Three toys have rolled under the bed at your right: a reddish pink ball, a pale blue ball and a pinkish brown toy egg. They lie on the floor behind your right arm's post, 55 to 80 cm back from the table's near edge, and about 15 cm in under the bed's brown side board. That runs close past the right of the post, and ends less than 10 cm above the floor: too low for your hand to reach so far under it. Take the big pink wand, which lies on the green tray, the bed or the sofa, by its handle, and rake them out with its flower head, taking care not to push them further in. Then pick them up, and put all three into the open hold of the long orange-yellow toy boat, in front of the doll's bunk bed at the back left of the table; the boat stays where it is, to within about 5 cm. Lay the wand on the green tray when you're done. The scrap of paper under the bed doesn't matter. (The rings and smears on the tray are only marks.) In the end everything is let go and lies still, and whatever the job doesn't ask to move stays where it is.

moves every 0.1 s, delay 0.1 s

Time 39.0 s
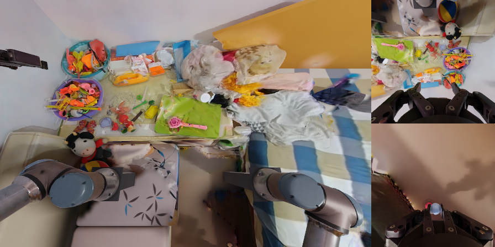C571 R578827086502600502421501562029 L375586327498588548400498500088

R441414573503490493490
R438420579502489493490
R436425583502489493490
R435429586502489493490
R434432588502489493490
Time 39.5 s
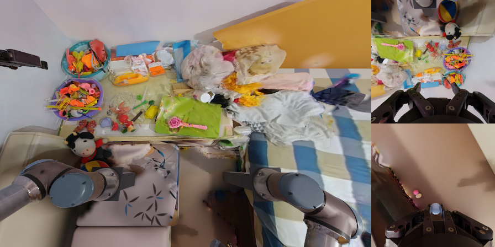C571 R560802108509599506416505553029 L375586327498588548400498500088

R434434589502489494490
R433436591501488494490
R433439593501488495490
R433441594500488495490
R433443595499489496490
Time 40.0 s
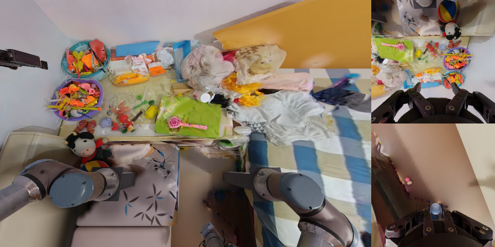C571 R537780137515598509410510542029 L375586327498588548400498500088

R433444595499489496490
R433446597498489497490
R434448598498489497490
R434450600497489498490
R435451601497489499490
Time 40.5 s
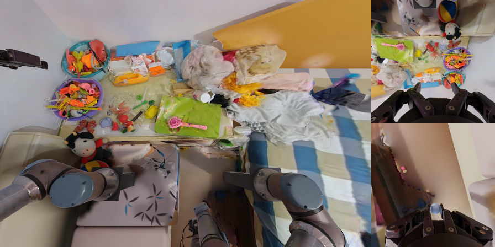C571 R517764166518598510406514531029 L375586327498588548400498500088

R435453602497488500490
R435455602496488501490
R435457603496487502490
R435459604496487503490
R435461606496487505490
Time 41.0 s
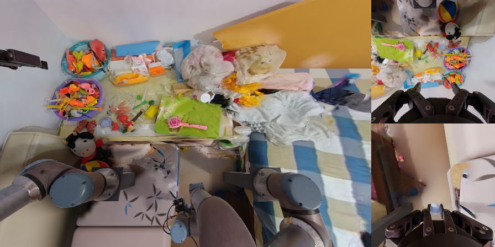C571 R497751196516598508403515518029 L375586327498588548400498500088

R434463607496487506490
R434468608495486507490
R435472610495486508490
R438486606494486509490
R441499603494486509490
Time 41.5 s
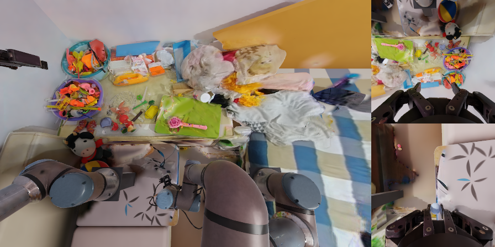C571 R479743225510599505401510505029 L375586327498588548400498500088

R451524586495488508490
R462547570496490507490
R475558547497493505490
R486562529498496504490
R493555516499498502490
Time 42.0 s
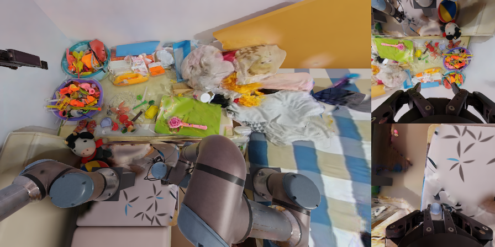C571 R465750249502600501400502493029 L375586327498588548400498500088

R497547508
R499532503500500501518
R499520501500500501518
R500510500500500501518
R499504500500500500518
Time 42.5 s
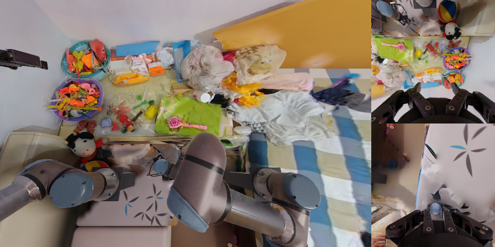C571 R464763252500600500400500492030 L375586327498588548400498500088

R500502500500500500517
hold
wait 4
R500486500 L506507497499502500500
R500474500 L512514494498504500500
R501450497 L523529488495509501500
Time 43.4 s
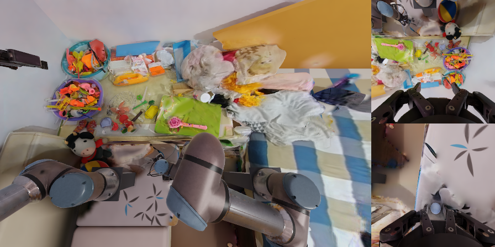C571 R464763252500600500400500492047 L376587327498588547400498501088

R503431493 L532540483493512501500
R514429478502502498500 L543554477491517502500
R525432463503503496500 L551564472490520502500
R541451441504504493500 L556571468489522502500
R555469424505505492500 L559576466488523502500
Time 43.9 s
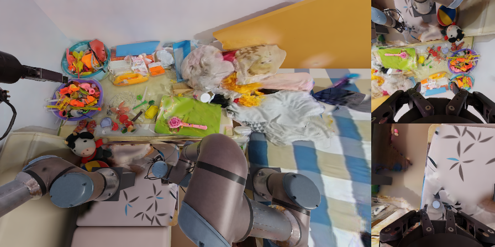C571 R467746248502600501400502493047 L386599322503591541401497514088

R565489412505506491500 L561578465488524502500
R571503405505506491500 L561578464488524502500
R574513403505506492500 L562578463488524502500
R575520402505506493500 L561578462488524502500
R576525402504505494500 L561578461489524503493
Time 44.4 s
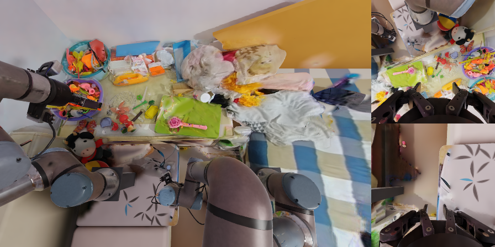C571 R485742222511599505401511499047 L404622312509596528408498538088

R578530403504505495500 L560578460489524503493
R578532404504505496505 L560578459490524504487
R579535404503504497505 L559578458490523504487
R579537405503504497507 L558578456490523504485
R579539406502504498507 L558577455491523505488
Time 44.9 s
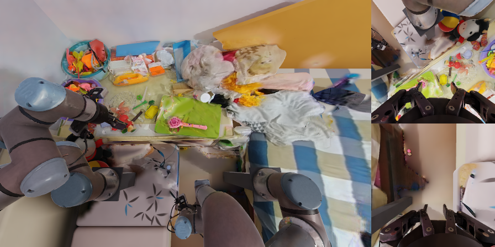C571 R510752189517598509401516506049 L424648299511599513421501562078

R580541408502503499506 L557577453491523505485
R580543409501503500500 L556577452492523506488
R579545410500503501500 L555577451493523506484
R580546410500503502500 L554577450494523506487
R580548411499503503500 L552577449495523506484
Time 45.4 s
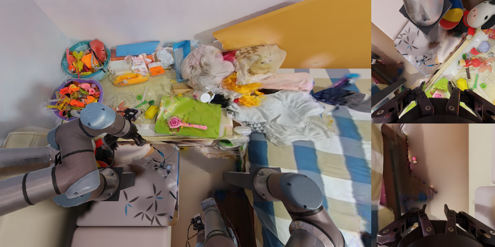C571 R531764164518598510402517509055 L440669287508600503437503577064

R580550412499503503500 L550577448496523506487
R580552413498502504500 L547578448497523506490
R580554414497502504500 L544579447498523505493
R579557416497502505500 L541581448499522504500
R579560417496502506500 L538582448500522503500
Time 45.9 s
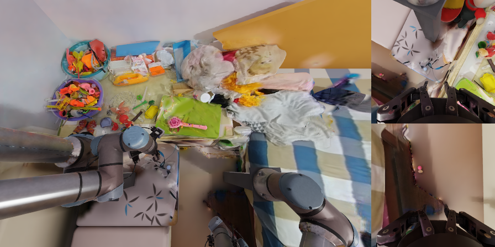C571 R554779137514599508402513511055 L456692272502600498457503590049

R578564420496502507500 L533583451501520502500
R577567422495502508500 L528584454502519501500
R574575427495502509500 L521584462502516501500
R570582432495502509500 L515584468502513500500
R558587446496502508500 L509578477502509500500
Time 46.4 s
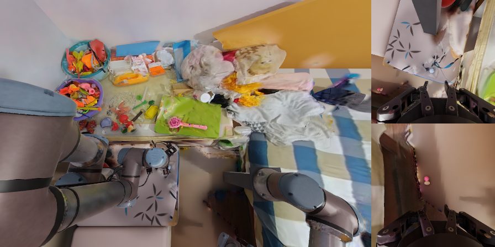C571 R577798113507600504401506513055 L466717258500600499476501597049

R547589458496502507500 L504571484501507499500
R532578473497501505500 L499558491501504500500
R521566485498501503500 L497546495
R512545493 L497531498
R507528497 L498519499
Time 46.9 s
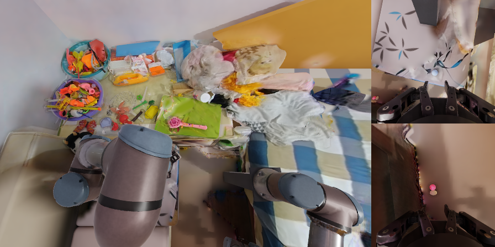C571 R589823101500600500401500514055 L467736253500600500483500598049

R503515499 L499510499
R502507500 L500505500
R501503500 L500502500
hold
hold
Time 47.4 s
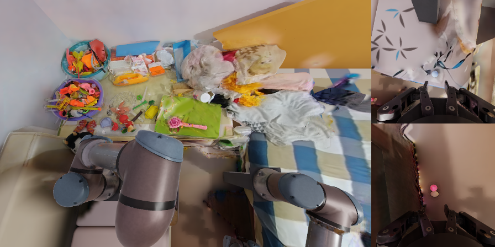C571 R591828101500600500401500515055 L467740253499600500483500599049

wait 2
R499511493 L497510498
R498522486 L495521497
R497543480500501500500 L492541495
R496561476 L491557495
R497567481 L492561496
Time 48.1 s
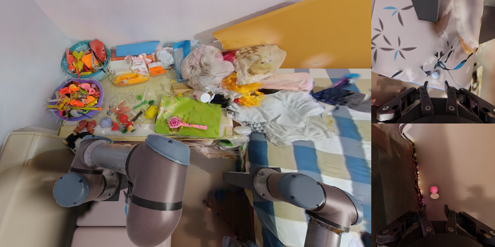C571 R590833098500600500401500515055 L466745252500600500483500599049

R498569487 L494560497
R499559493 L496551498
R500549497 L497543499
R500533499 L498529499500500499495
R500520500 L499518500500500499495
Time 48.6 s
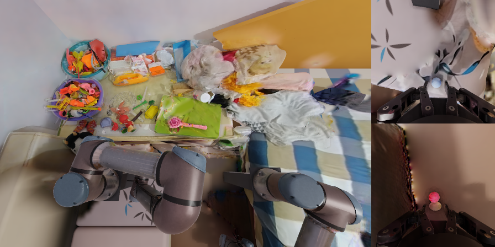C571 R590852094500600500401500516055 L465761251500600500483500599049

R500510500500501500460 L499509500500500500460
R500503500500501500460 L500503500500500500460
R500501500500501500460 L500501500500500500462
L500500500500500500465
R500500500500500500461 L500500500500500500474
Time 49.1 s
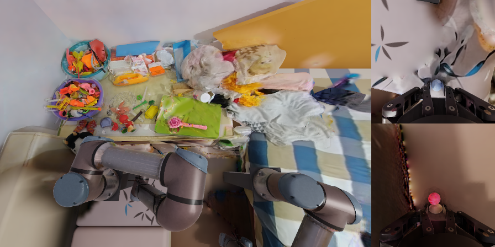C571 R590855094500600500401500516043 L464764251500600500483500599032

R500500500500500500469 L500500500500500500479
R500500500500500500469 L500500500500500500479
R500486500500500500469 L500488500500500500479
R500473500 L500476500
R496447501 L502456501
R492424500500501499490 L504440502
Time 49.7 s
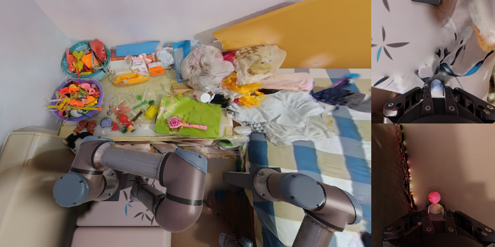C571 R590853095500600500401500516039 L464762251500600500483500599030

R482408511501504498490 L504425512499496502490
R472397522502506497490 L502415521498493503490
R459397538503510495490 L497414538497487505490
R449400551504513495490 L492417552496483506490
R441408563505515494490 L485423568496478506490
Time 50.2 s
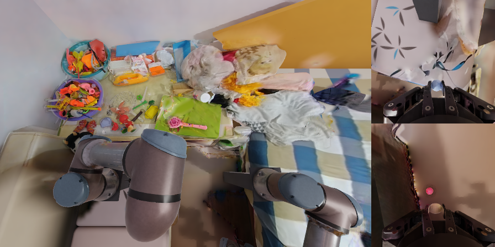C571 R584827099502600502402502521039 L466740256498600499478501597030

R435415570505517494490 L479428580495475506490
R431421576506518495490 L472435589496473505490
R429426579506519495490 L466441596497471504490
R428430582506520496490 L460448600499471503490
R427433585506520497490 L456454602500470502490
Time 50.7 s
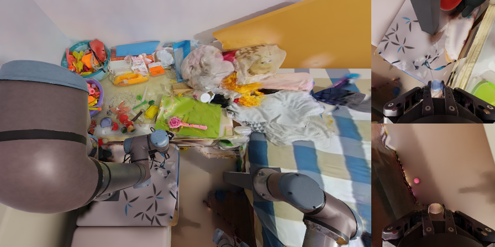C571 R564802120509599507408506538039 L460720279493600494453502588030

R427436587505521497490 L452460604501471502490
R427439588505521498490 L450465605502471502490
R426441590505521498490 L448469606502471502490
R426443590504522499490 L447472606503472502490
R426445592504522500490 L445475606503472502490
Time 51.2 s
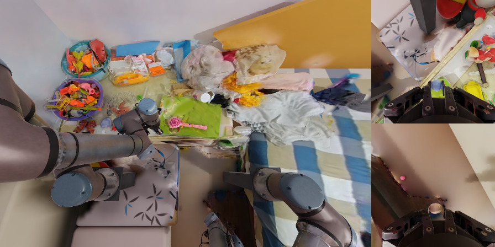C571 R542783146514599510418505557039 L447708311493599492429500570030

R426446593503522500490 L445477606503473502490
R427448595503522501490 L443480606502474502490
R428449596502522502490 L442481606502474502490
R428451597502521503490 L441482605501475501490
R429452598502521503490 L441483605501475501490
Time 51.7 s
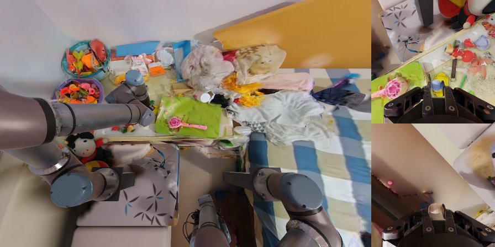C571 R519768173516598510434503575039 L431702343493600493412497547030

R429453599501521504490 L440484605502476501490
R429454600501521505490 L440485605502476500490
R429455601500521506490 L440487605502476500490
R429456601500521507490 L440488605502476499490
R428458602499520508490 L439490605503476499490
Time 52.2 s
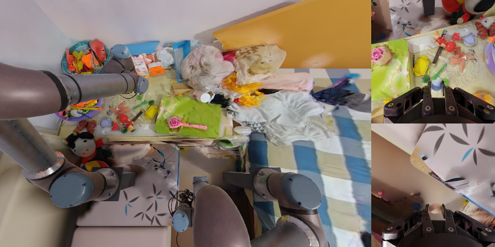C571 R496753205513599507454499589039 L412696378494600493402496521030

R428459603499520508490 L439492605503477498490
R429464604498520509490 L439494604504477498490
R429467604497520509490 L440497604505477497490
R436481595496518509490 L444503596505479497490
R443494585496515508490 L448509587505481497490
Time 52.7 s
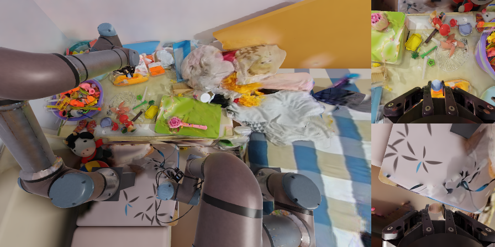C571 R477743232506600504471498596039 L397694406497600496400497500030

R458509564497511506490 L459517566504486498490
R472521544497507504490 L470522547503490498490
R484520527498504503490 L481519529502493499490
R491515515499502502490 L489514516501496499490
R495509508 L494509508
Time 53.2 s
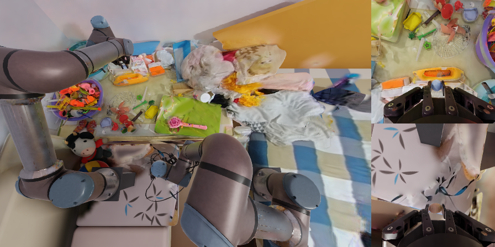C571 R465746251501600500482500598039 L385699426500600500401500485030

R497505504 L497505504
R499502502 L498503502
L499502501
hold
hold
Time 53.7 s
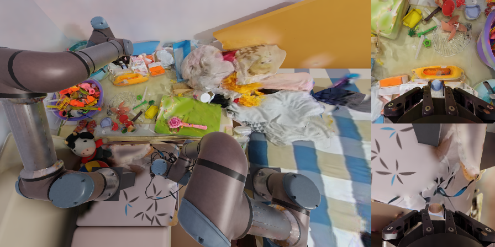C571 R464747252500600500483500598039 L384700427500600500401500484030

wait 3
R500506500 L508508496
R500513500 L515517493
R500523500 L523534489
R499532500 L529549486
R500536500 L523555489
R500538500 L517558492
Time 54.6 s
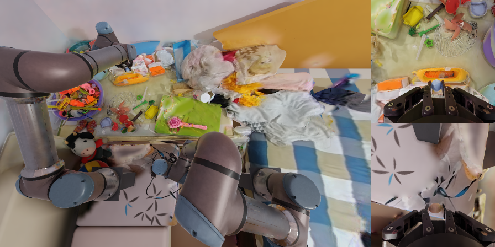C571 R464751252500600500483500598039 L389707425500600500401500484030

R500534500 L510555495
R500530500 L505551497
R499525501 L503546498
R499522501 L502541498
R499515501500501500518 L502529498499500500514
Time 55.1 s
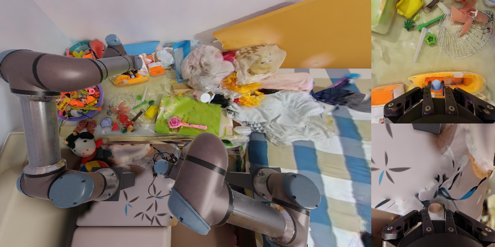C571 R464761252500600500483500598039 L392723423500600500401500484030

R499510500500501500518 L501519499500500500509
R499505500500501500518 L501510500500500500509
R499502500500500500518 L501504500500500500509
R499501500500500500518 L501502500500500500508
hold
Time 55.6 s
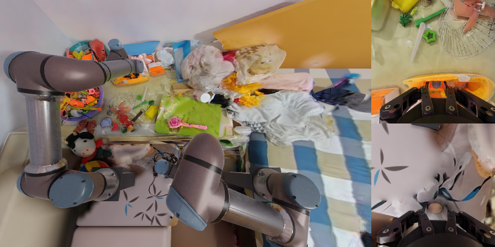C571 R464764252500600500483500599056 L392729423500600500401500484040

hold
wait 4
R501488500 L500488500
R501475500 L500477500
R502453497 L500456500
R502434494501499499500 L500436500
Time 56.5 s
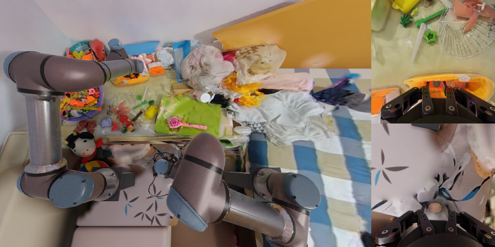C571 R464762252500600500483500599057 L392727423500600500401500484039

R511431481502495498500 L504424491499502501500
R520432468502492497500 L508417483498504501500
R535448447503487495500 L518422463497509503500
R547464430504482493500 L526430446496513504500
R557483416504479492500 L534446427496517504500
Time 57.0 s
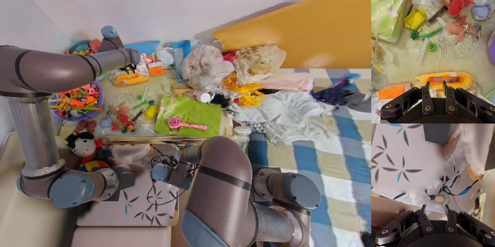C571 R468744244503600502477499597057 L394706419499600498401499487039

R564497408504476492500 L540459414496520505500
R567509405503475492500 L544472405496522504500
R569516404502475492500 L546480401497523504500
R570521404501475493500 L548488398498523503500
R572525404500475493500 L548492397498523502500
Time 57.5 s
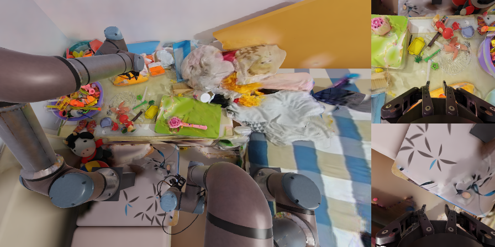C571 R486743217510599506454499589057 L407694395494600495400495507039

R573529405499475494500 L549497397499524502505
R573531406499474494500 L549500396499524501505
R573533406498474495500 L549503396499524500508
R573535407498474495500 L549506396500525500508
R573537408498474496500 L548509397500525499508
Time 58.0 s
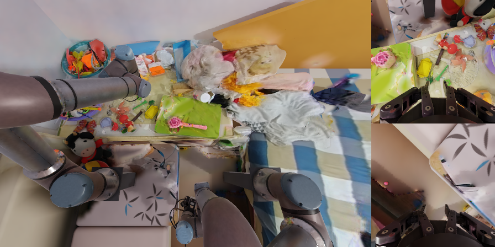C571 R507752188514599509432503574057 L422694364491600495405493531043

R574538409498474497500 L548511397500526499506
R573540410497474498500 L547513397500526499507
R574541411497474498500 L546514397499526499506
R574544412496474499500 L545516396499527498507
R575545413496474500500 L545518396499528498506
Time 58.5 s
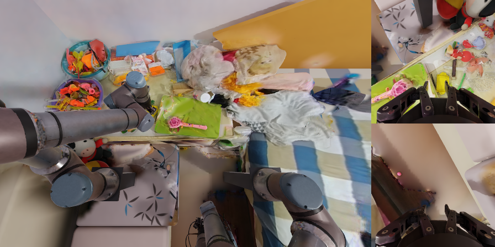C571 R529763160515598510415507552057 L437697333491600497417494556050

R575547414495474500495 L544520396499528497508
R575549414495474501495 L544521397499529497507
R574551415494475501495 L543523397499529497505
R574552416494475502490 L541525397499529497500
R574555417494475503500 L539528397499530496500
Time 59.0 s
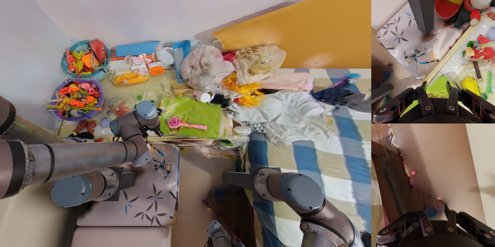C571 R551778134512599509404509527053 L452703302493600499437497577058

R573557419494475504500 L537532397499530496500
R572561421493476505500 L533539398500530496500
R571565423493477505504 L531545400500530496500
R567573428493478505505 L525555410500527497500
R563580433494480506505 L520564420500525497500
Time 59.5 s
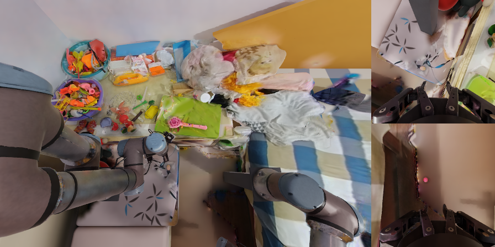C571 R572795110506600505400506501047 L463714271497600500464499593059

R552584447495484505505 L512567440500519498500
R541586460496487504500 L505569457500514498500
R528574475497492503500 L500559474500508499500
R518562486498495502500 L497549485500505499500
R510542494499497501500 L497533493
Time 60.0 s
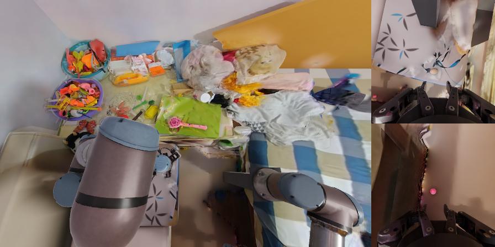C571 R586819094501600501401501485052 L467733254500600500482500598059

R505526498 L497520497
R502514499 L498511499
R501507500 L499505500
R500503500 L500502500
hold
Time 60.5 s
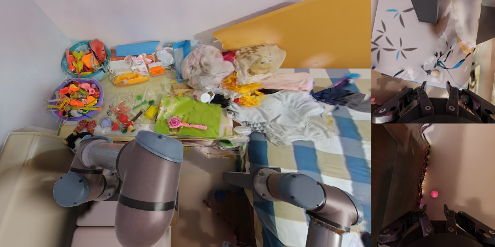C571 R588828093501600500401501483052 L467740252500600500483500599059

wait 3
R501509492 L497511499
R503520484 L494522497500499500500
R504540479 L491542496
R505558476 L489558495500497500500
R503565481 L491563496
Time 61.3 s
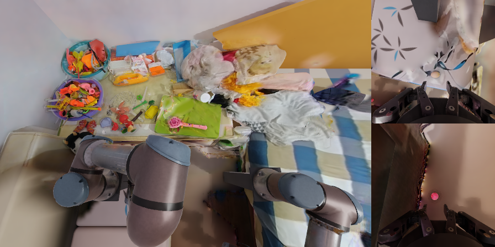C571 R589833090500600500402500483052 L466745252500600500483500599059

R502566487 L493562497
R502557493 L495552498
R501548497 L497543499
R501532499500501500495 L498529499500500500496
R501520500500501500495 L499518500
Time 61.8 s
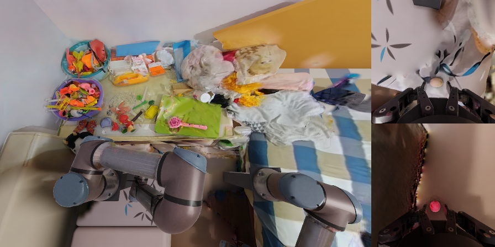C571 R589851086500600500401500483052 L464761251500600500481500598059

R500510500500500500460 L500509500500500500460
R500504500500500500460 L500503500500500500460
R500501500500500500460 L500501500500500500460
R500500500500500500461 L500500500500500500460
R500499500500500500469 L500500500500500500464
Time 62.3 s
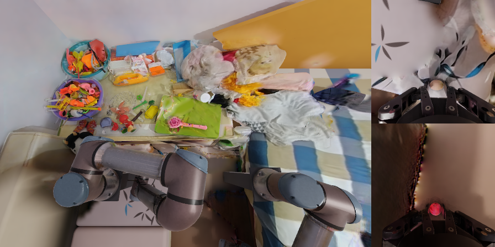C571 R589854086500600500401500483036 L464765251500600500482500598042

R500499500500500500475 L500500500500500500469
R500499500500500500475 L500500500500500500469
R500487500500500500475 L500489500500500500469
R500474500 L500478500
R498449501 L502459501
R494428499 L504445501
